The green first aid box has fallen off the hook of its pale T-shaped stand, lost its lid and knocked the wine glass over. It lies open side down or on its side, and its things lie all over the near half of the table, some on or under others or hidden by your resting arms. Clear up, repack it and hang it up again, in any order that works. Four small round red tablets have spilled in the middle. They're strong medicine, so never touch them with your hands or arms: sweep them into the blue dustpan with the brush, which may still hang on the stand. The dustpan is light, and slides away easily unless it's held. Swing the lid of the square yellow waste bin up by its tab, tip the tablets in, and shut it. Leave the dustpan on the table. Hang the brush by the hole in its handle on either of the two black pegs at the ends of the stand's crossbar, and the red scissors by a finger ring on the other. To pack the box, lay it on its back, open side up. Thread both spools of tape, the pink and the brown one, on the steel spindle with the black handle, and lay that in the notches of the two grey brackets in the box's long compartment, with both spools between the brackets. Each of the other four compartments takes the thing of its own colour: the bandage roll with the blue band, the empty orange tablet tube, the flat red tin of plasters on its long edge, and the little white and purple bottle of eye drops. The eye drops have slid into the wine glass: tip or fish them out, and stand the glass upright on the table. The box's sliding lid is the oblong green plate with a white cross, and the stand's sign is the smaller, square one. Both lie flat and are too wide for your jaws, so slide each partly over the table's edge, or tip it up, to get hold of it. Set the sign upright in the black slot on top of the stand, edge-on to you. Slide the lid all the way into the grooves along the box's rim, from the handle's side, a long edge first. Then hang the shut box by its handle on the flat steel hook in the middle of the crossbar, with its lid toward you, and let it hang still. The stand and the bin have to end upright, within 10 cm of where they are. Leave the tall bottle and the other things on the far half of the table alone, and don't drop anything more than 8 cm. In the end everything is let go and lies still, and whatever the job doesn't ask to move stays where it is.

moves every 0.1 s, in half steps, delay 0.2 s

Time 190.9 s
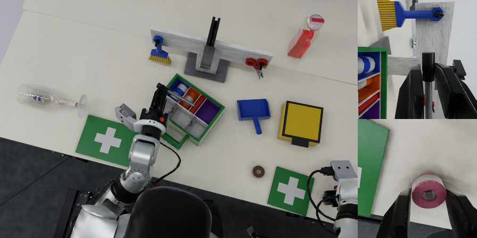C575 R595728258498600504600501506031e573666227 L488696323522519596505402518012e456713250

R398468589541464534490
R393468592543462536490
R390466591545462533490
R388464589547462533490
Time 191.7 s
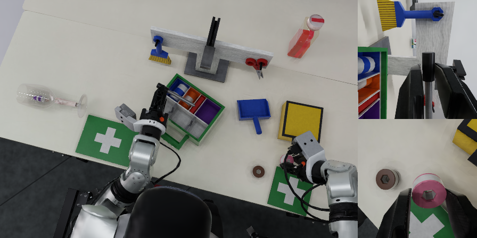C575 R563720283455582536584524549031e573667228 L488696323522519596505402518012e456713250

R383440570559474533490
R380434569560474535490e490558517
R382428562562478535490e486564518
R386420559564482534490
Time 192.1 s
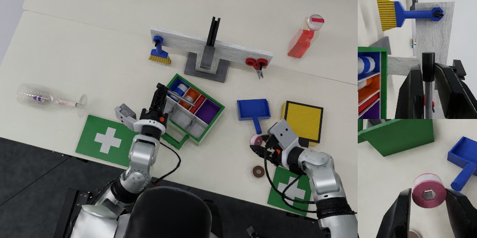C575 R542714294433557548569523569031e572674230 L488696323522519596505402518012e456713250

R396416550563488532490
R391416543562490535490
R407424530554492531490
R421430522546494524490
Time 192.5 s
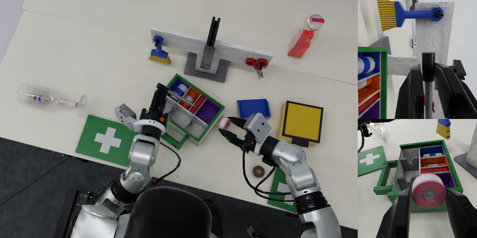C575 R522703303420523555558511580031e568685234 L488696323522519596505402518012e456713250

R456456512528498513490
R478476504514498504490
R494484502506500500490
R494486500
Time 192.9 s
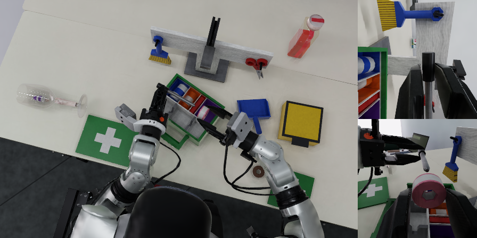C575 R513697306418504557557503582031e564691237 L488696323522519596505402518012e456713250

R494488500
R496488499
R496490499
R498492501
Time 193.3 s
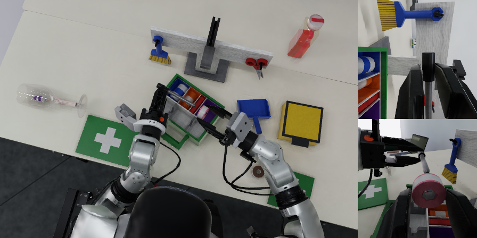C575 R512696305418503557557502582031e564691237 L488696323522519596505402518012e456713250

R501496502
hold
hold
hold
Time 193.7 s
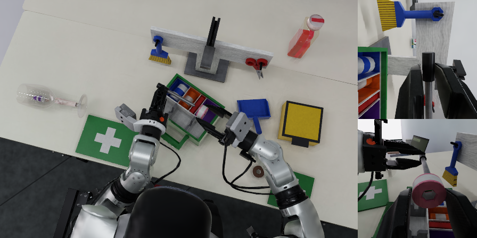C575 R512695305418503556557501582031e564691237 L488696323522519596505402518012e456713250

R497498505500496500490
R494496508499494498490
R492498508498494499490
R490504507
R487506506
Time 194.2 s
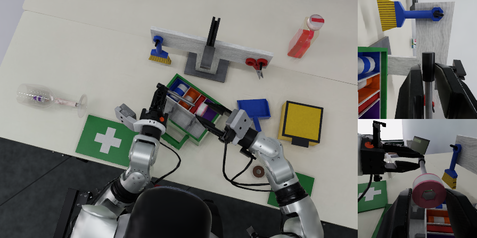C575 R512694307417503555555500584031e564691239 L488696323522519596505402518012e456713250

R487504506
R487504506
R486506508
R488506508
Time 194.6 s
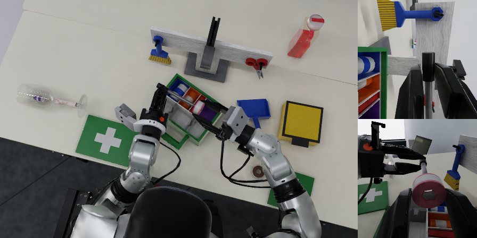C575 R509694308416503554554501584031e563691241 L488696323522519596505402518012e456713250

R488506508
R488506508
R487504506
R487504506
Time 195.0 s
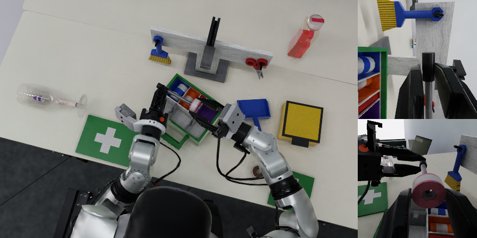C575 R507694310416503554554501584031e562692243 L488696323522519596505402518012e456713250

R486504508
R486506508
R488506508
R487506506
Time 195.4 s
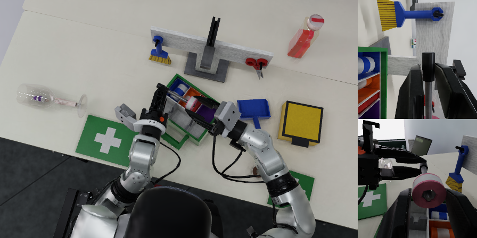C575 R505694311416503554554501584031e561692244 L488696323522519596505402518012e456713250

R487504506
R485504506
R486504508
R485504506
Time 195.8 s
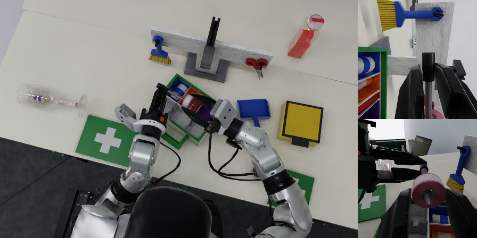C575 R503694312416503554554501584031e559693246 L488696323522519596505402518012e456713250

R487504506
R485504506
R485504506
R486504508
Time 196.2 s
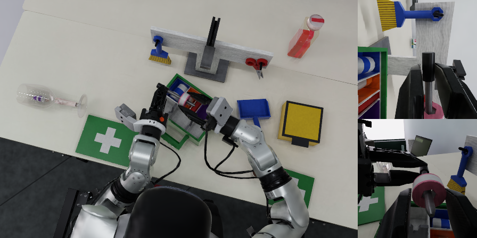C575 R501694313416503554554501584031e558693248 L488696323522519596505402518012e456713250

R486506508
R485506506
R490504503
R494502500
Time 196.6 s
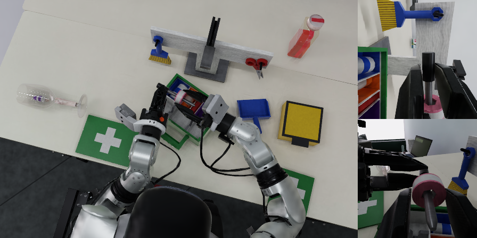C575 R499695315416503554554502584031e556693249 L488696323522519596505402518012e456713250

hold
hold
R496502499
hold
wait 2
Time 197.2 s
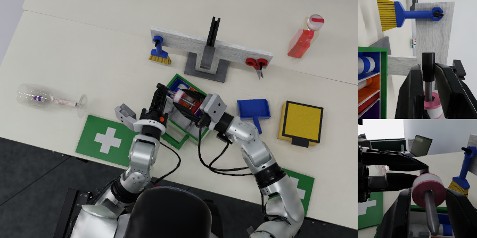C575 R498695315416504554554501584031e556693250 L488696323522519596505402518012e456713250

hold
R500498500501500502514
R500498500501500502511
R500498500500500500509
hold
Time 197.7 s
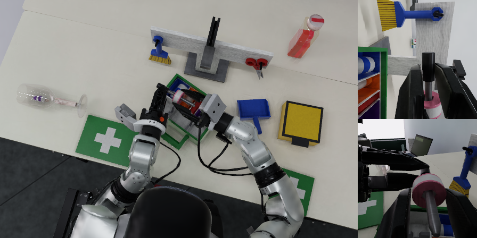C575 R498695315416503554554501584040e556693250 L488696323522519596505402518012e456713250

hold
hold
hold
hold
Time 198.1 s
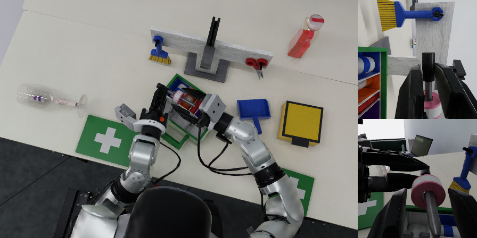C575 R498695315416504554554501584041e557693249 L488696323522519596505402518012e456713250

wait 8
R523500485
R544498473
R565502459498500499500
R567500450496500499500
R576522444485506490507
R577538441476512482507
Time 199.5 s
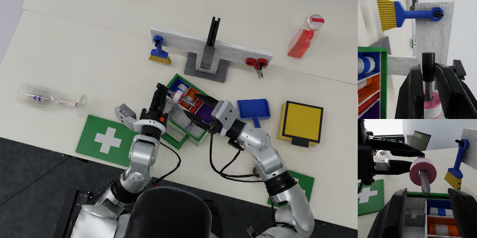C575 R511698308418510556556501583042e564690240 L488696323522519596505402518012e456713250

R580552436465518472500
R581558434462522469500
R584558429459524466500
R583558427459524464500
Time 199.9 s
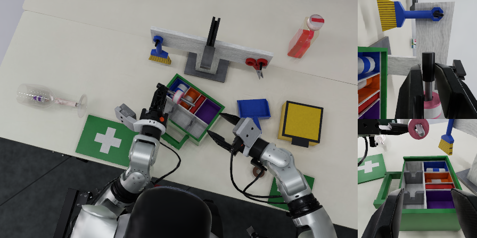C575 R524705298426532559564505577047e570682229 L488696323522519596505402518012e456713250

R583554425458526462500
R582554423458526462500
R582548421458528462500e496424470
R582546421460528461500
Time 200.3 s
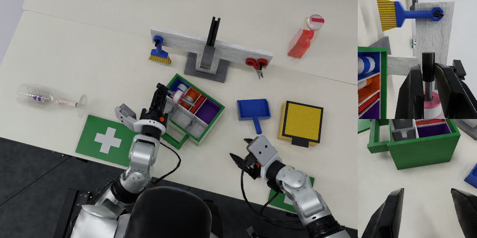C575 R539715284447563557576505565047e573668220 L488696323522519596505402518012e456713250

R572534432468524465500
R564524447473520470500
R537516469486514485500
R517510485493508496500
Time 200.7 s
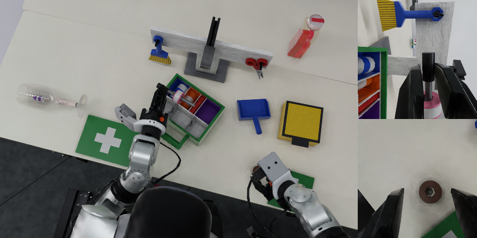C575 R552721271471584546584499554047e571656217 L488696323522519596505402518012e456713250

R508510492496504499500
R508508492
R509508493
R509506495
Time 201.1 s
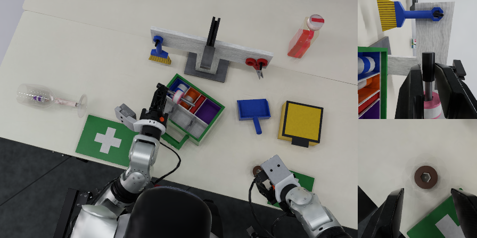C575 R553722270474585545585499552047e571653218 L488696323522519596505402518012e456713250

R507506496
R505504496
hold
hold
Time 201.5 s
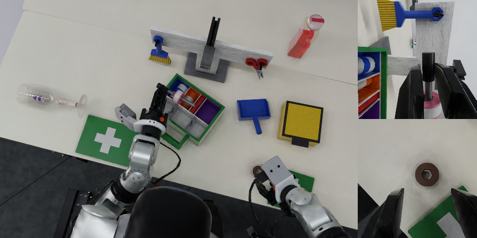C575 R553722269474586544586499551047e571653218 L488696323522519596505402518012e456713250

hold
R498516507
R494528514
R495532518
R503528512498500494500
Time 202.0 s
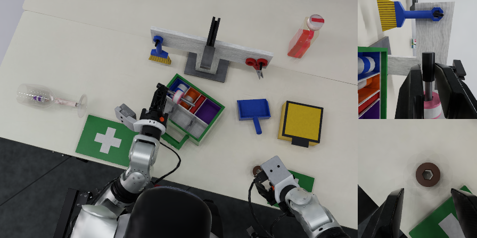C575 R552725271472585545586502551047e572658217 L488696323522519596505402518012e456713250

R503528503
R501522504
R500518506
R499514504
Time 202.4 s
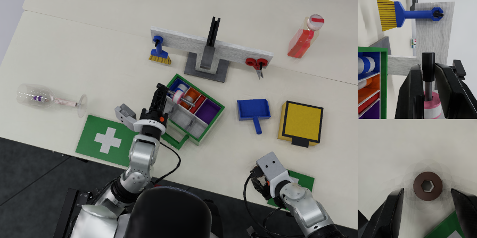C575 R552729273474585545587501550047e573668217 L488696323522519596505402518012e456713250

R497514505
R497514505
R495510505
R499504502499498498460
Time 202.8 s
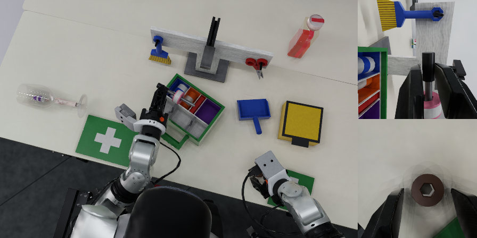C575 R551731274474586544587501550047e573671218 L488696323522519596505402518012e456713250

R499500502499498498460
R499500502501498498466
R498500501502500499469
R498498501502498499469
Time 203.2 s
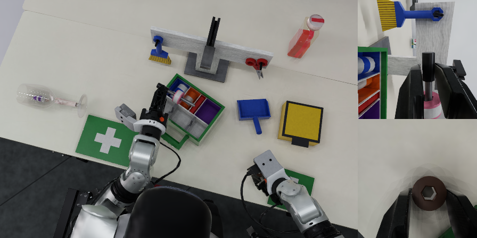C575 R551732274474586544586500550031e573672219 L488696323522519596505402518012e456713250

R498500501500498500469
hold
hold
hold
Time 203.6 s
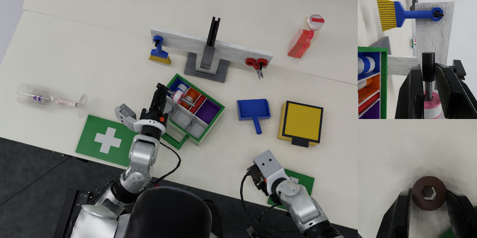C575 R551732275475586544586499551031e573672219 L488696323522519596505402518012e456713250

hold
R491476507502504508490
R483452513506506513490
R459444532513516532490
R441452548517522547490
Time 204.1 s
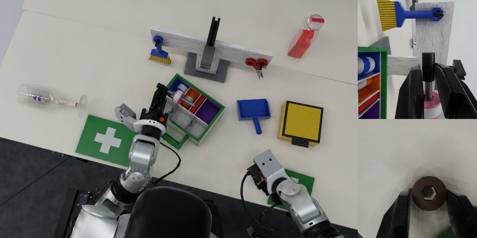C575 R551729275473585545587501550031e573673219 L488696323522519596505402518012e456713250

R429458557521528559490
R433456558521530559490
R437450557521530561490
R440448554519530561490
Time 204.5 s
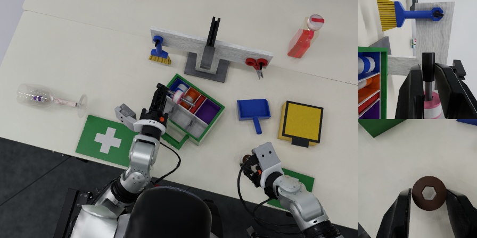C575 R540723283458570558590522538031e572677219 L488696323522519596505402518012e456713250

R446444552517530562490
R447442550518528564490
R451442547514528565490
R454442544512528565490
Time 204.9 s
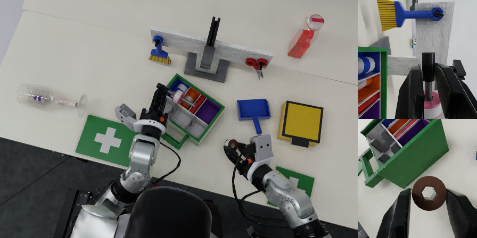C575 R529715292448545572582551527031e568687219 L488696323522519596505402518012e456713250

R456440541509526564490e453568509
R457440539508524566490e443568512
R460442534504520565490
R465444532501518564490
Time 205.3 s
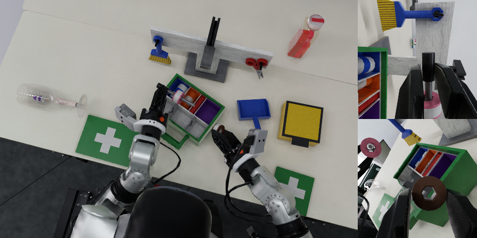C575 R520706299448519583560578519031e561698221 L488696323522519596505402518012e456713250

R468448528498512559490
R469454521496508553490
R473462516494502545490e449530518
R473464514493500543490e445528518
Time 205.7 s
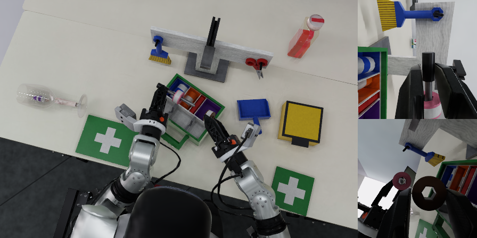C575 R515698305453502588532594514031e552706224 L488696323522519596505402518012e456713250

R483474507495498526490
R490486501499498511490
R491492496
R491490496
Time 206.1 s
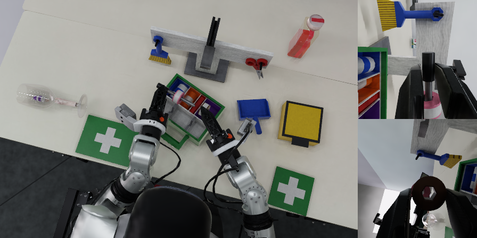C575 R513695307455498589516598510031e545709226 L488696323522519596505402518012e456713250

R491490496
R491490496
R491492496
R493494496
R495496497
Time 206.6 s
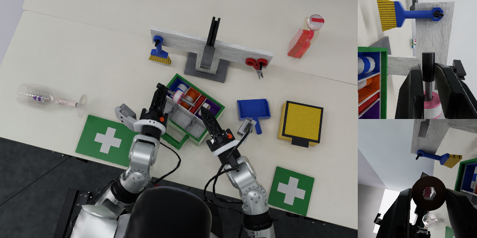C575 R513694307454497589515598511031e545710226 L488696323522519596505402518012e456713250

R498498499
hold
hold
R494502502500504500490
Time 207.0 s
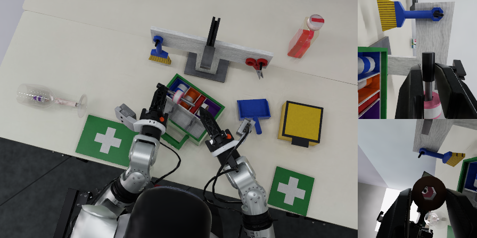C575 R512694306454496589514598512031e545710226 L488696323522519596505402518012e456713250

R488502501500508500490
R490502501499508498490
R492504502499506496490
R491504507e474508505
R491504507e471508506
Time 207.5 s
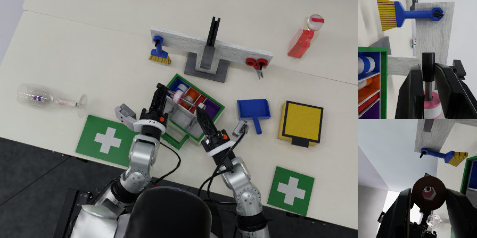C575 R510694306456496590513598511031e542711226 L488696323522519596505402518012e456713250

R492504508
R492508508
R492506508
R488506508
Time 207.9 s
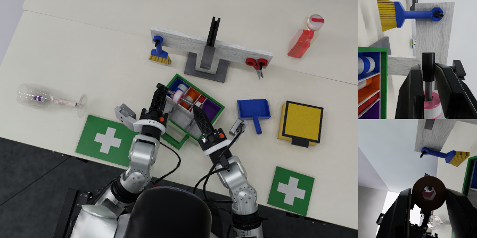C575 R508693308457495590513598511031e539712227 L488696323522519596505402518012e456713250

R486506508
R488504508
R488504508e477504506
R488504508e475504507
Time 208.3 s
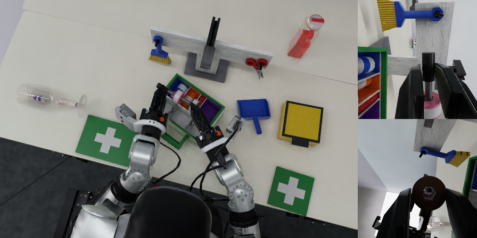C575 R506694309457496590514598511031e537712229 L488696323522519596505402518012e456713250

R490504507
R490506507
R486504508
R488504508
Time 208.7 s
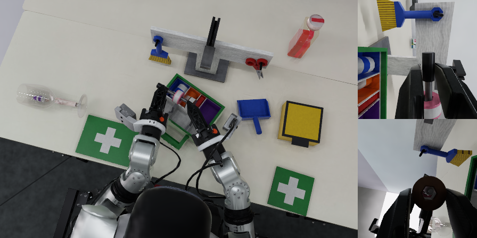C575 R505694310457496590514598511031e534712230 L488696323522519596505402518012e456713250

R486504508
R484504509
R485504506
R490504503
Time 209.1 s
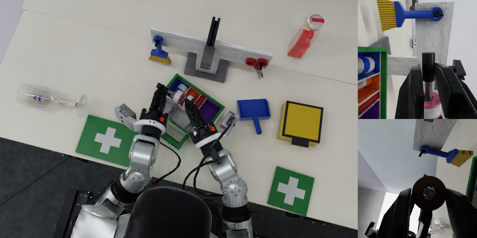C575 R503694312458496590514598511031e533712231 L488696323522519596505402518012e456713250

R494504502
R496502501
R496502499
R496500499
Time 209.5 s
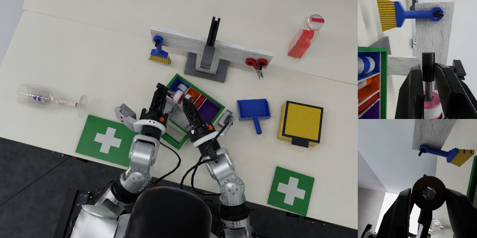C575 R502694312458496590514598510031e532712232 L488696323522519596505402518012e456713250

hold
hold
hold
hold
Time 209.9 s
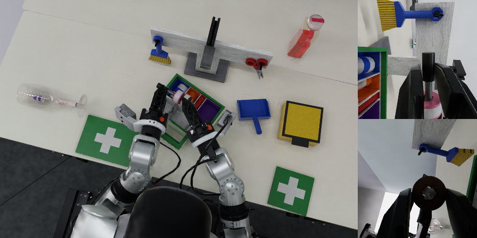C575 R502695312457497590515598511031e532712232 L488696323522519596505402518012e456713250

R500500500501500502514
R500500500501500502511
R500500500501500502509
hold
hold
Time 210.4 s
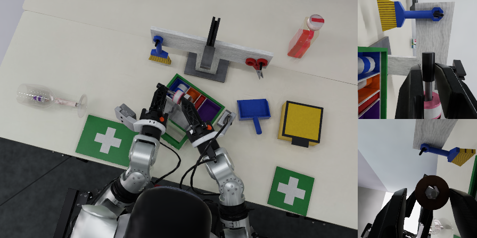C575 R502694312457496590514598511041e532712231 L488696323522519596505402518012e455712251

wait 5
R512502478 L492502515494508510490
R523502456 L483504530489516520490
R539498439503502495500 L478506541482522526490
R551492436506506492500 L476510542480522524490
R575492456509518475540 L476512542478522525490
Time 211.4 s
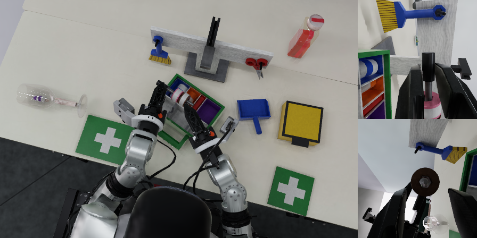C575 R505696306458498591515598509041e534712225 L487696326527526593516404522012e451710256

R596490479514528461540 L476512542477522523490
R610488494515536450527 L476512542479522522490
R621492495513540449508 L476514542479522520490e515480539
R621490493511540449500 L478516539479524520490e545492535
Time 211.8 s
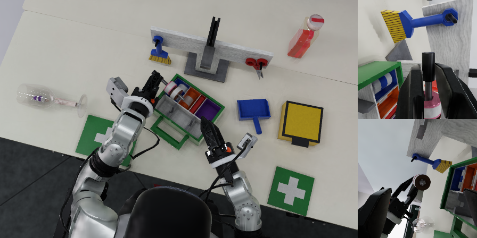C575 R519696301470500595534593511080e540711216 L484699333535542584536412530012e446705265

R620488491508540448500 L473514539483526519490
R605486489507534452500 L467516532485528521490
R592486489505530459500 L473516524486532518490
R558490492503520474500e506496490 L481512514486532516490
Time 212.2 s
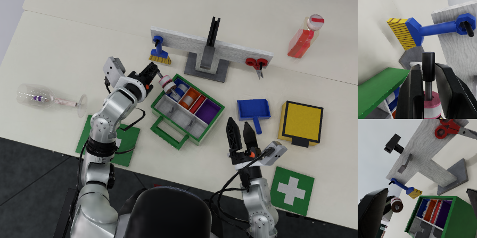C575 R538695299490501600562579505080e544709212 L481702339540557572552421533012e450701272

R532492495503512487500e499500496 L482510509484532517490
R514496498501504496500 L484506502482530517490
R510498497 L485504500481528520490
R508500498 L489502497483528519490
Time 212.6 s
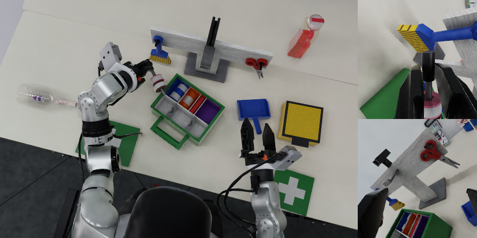C575 R544694298498500600569572502080e546708211 L479705341545568557567431529012e453694279

R508500498 L489502497485530521490
R506500498 L494500493489532520490
L494502493493532521490
L498500492499534519490
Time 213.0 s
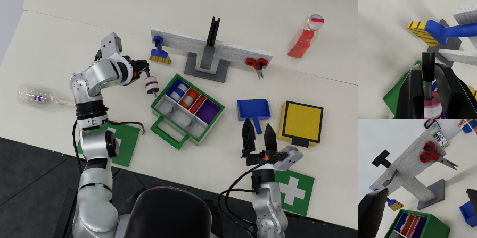C575 R545694298499500600570571501080e546708211 L476706341544579542579444523012e452684285

L498500492501536518490
L500498492504538515490
L499500490506538513490
L499504488508538512490
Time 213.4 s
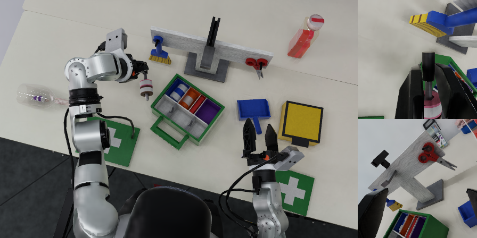C575 R545694298499500600570571501080e546708211 L476707339543584533588453505012e450675288

L499502490510538512490
L499496490511538509490
L501490489511538509490
L503488487510540507490
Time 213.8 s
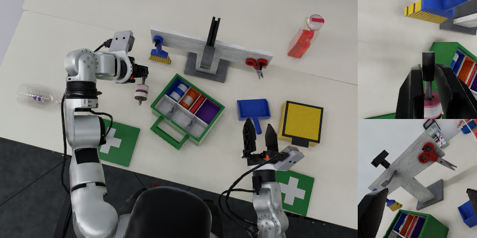C575 R545694298499500600570571501080e546708211 L476709337544586526590459483012e449669289

L506484486508540508490
L506482484508540508490
L507480481506538507490
L507480481506538507490
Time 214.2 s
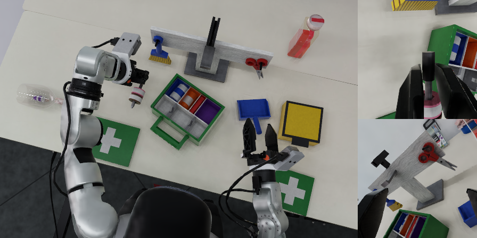C575 R545694298499500600570571501080e546708211 L477708333545588518585464461012e448666289

L510480483506538507490
L512482484508538506490
L515482486508538506490
L517480487510538506490e495472497
